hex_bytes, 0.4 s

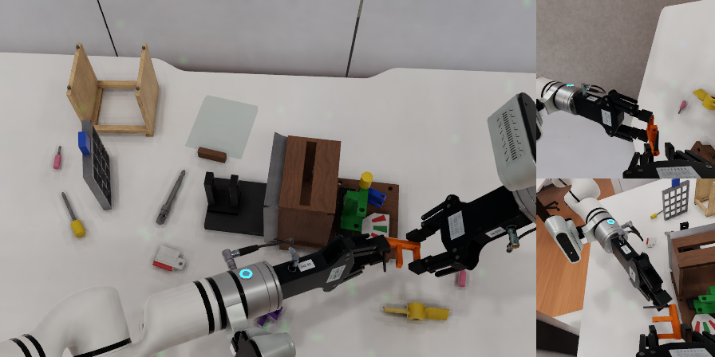R 180 636 232, -62 78 -11, 9 22 97, 37. L 127 644 233, 90 22 37, -14 97 -21, 23. Camera 776, 0 89 46, 100 0 0

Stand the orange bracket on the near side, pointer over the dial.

8008047FD8008008009E97E980E8B281F80A7FAA30
